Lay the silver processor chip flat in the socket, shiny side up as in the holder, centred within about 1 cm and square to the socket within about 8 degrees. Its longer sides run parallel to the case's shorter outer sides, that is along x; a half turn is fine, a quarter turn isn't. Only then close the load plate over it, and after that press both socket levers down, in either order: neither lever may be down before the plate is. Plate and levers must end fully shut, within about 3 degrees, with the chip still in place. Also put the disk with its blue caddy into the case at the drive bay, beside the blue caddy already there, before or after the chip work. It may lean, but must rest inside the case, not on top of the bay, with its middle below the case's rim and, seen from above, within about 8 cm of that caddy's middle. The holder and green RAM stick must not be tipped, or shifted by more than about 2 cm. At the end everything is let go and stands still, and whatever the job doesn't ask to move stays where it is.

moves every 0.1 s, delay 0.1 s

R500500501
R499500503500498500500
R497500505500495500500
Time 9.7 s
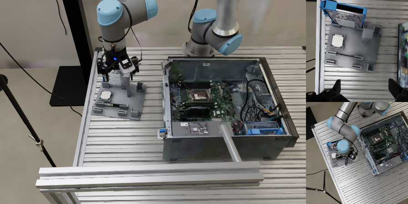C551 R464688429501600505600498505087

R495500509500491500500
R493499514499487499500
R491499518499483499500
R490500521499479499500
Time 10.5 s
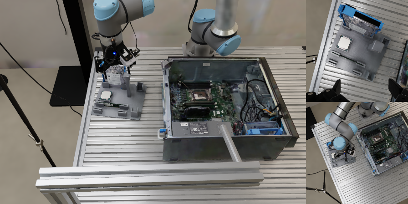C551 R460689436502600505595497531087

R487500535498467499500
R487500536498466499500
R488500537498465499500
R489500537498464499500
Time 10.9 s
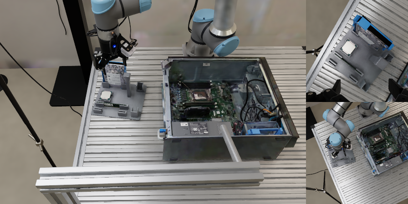C551 R457689444502600504583497555087

R489501537498464499500
R490501537499464499500
R491501536499465500500
R492501535499466500500
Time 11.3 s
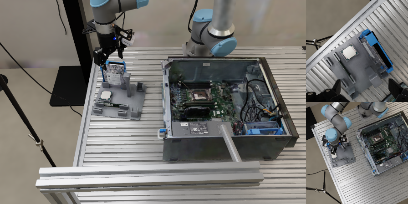C551 R454689453502600503563497577087

R493501534499467500500
R494501532499469500500
R495501530499472500500
R496501527499474500500
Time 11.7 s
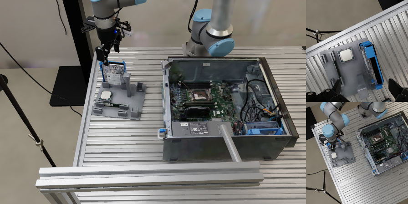C551 R452689461501600503539497592087

R497500523499478500500
R497500520499481500500
R498500516499485500500
R498500511499489500500
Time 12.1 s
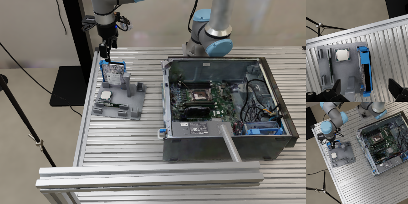C551 R451690467501600502521498598087

R499500507499493500500
R499500504500496500500
R500500502
hold
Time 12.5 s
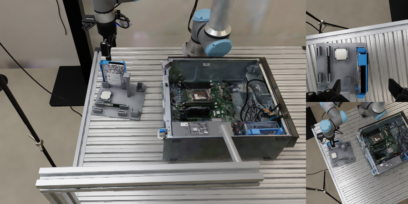C551 R451690469501600501514498599087

hold
hold
R500505501500500500487
R500511500500500500487
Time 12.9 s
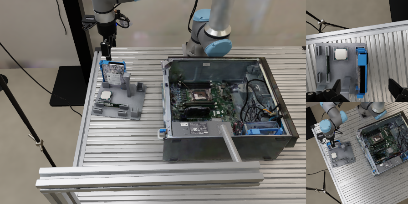C551 R451690469501600502513498599087

R500517500499500500487
R500522500
R500522500
R500523500500501500471
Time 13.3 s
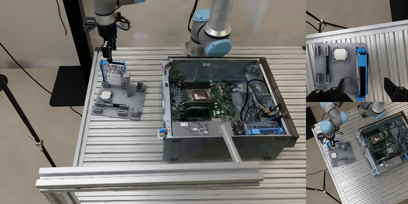C551 R451693470501600501513499599074

R500523500500501500471
R500524500500501500471
R501525501
R501524500500500500484
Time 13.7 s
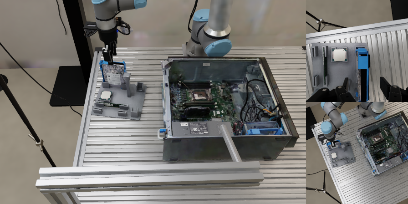C551 R451698470501600501513499599055

R501521500
R500518500
R500513500500500500460
R500508500500500500460
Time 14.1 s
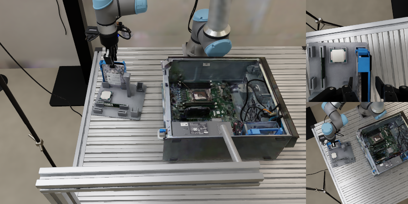C551 R451703470501600501513499599045

R500505500500500500460
R500503500
R500502500500500500468
R500502500500500500474
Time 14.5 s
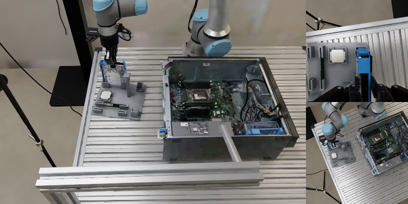C551 R451705470500600501513499599026

R500502500500500500474
R500502500500500499474
hold
hold
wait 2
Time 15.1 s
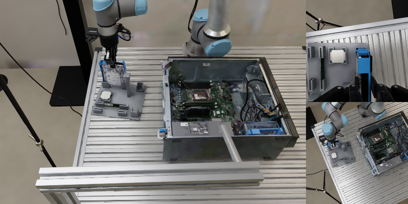C551 R451705470500600501513499599026

R501498500
R501494500
R501488500
R500482499
R499477499
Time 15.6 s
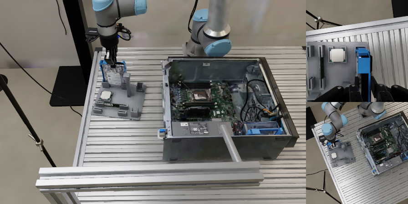C551 R451704470501600501513498599026

R499474499
R499473499
R499477499
R499477499
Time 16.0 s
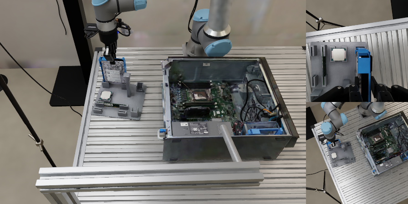C551 R451699470501600501513498599026

R499477499
R499476499
R499474499
R499474499
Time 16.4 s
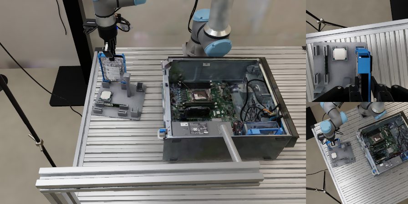C551 R451693470501600501513498599026

R499473499
R499473499
R499475499
R499475499
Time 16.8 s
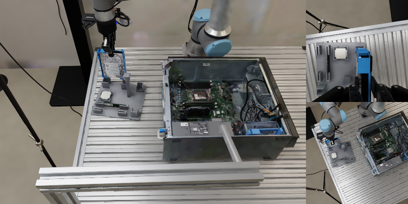C551 R451688470501600501513498599026

R499475499
R500474500
R500473500
R500473500
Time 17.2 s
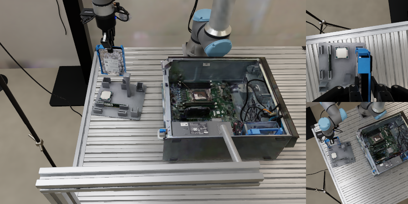C551 R451682470501600501513498599026

R500473500
R499473499
R499475499
R499475499
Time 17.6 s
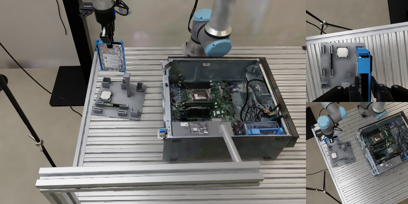C551 R451676470501600501513498599026

R499475500
R500474500
R500473500
R500473500
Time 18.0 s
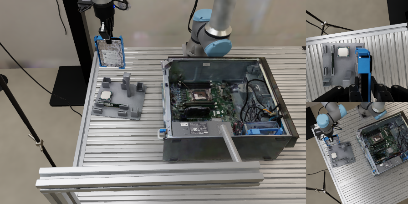C551 R451671470501600501513498599026

R500473500
R500473499
R499475499
R499481499
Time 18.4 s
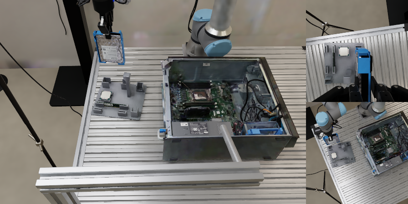C551 R451665470501600501513498599026

R499487500
R500492500
R500495500
R500496500
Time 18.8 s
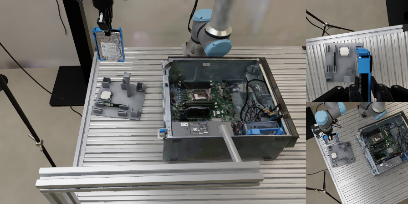C551 R451662470501600501513498599026

R500497500
R500498500
R500498499
hold
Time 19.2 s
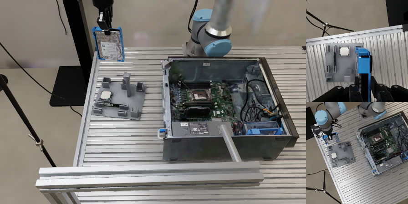C551 R451661470501600501513499599026

hold
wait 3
R501501496
R506500485
R513499467
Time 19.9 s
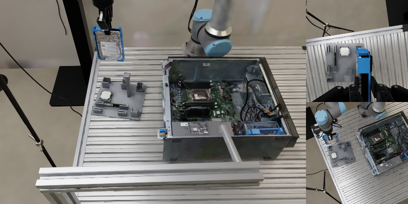C551 R451660469501600501513499599026

R523497446500498500490
R537496424
R552495404500496501490
R570494388500496501490
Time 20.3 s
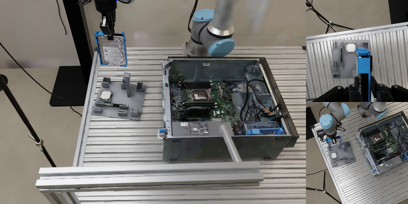C551 R456660458501600501512499599026

R559495410500497501490
R575495403500496500490
R592494398500496500490
R578496419500496500490
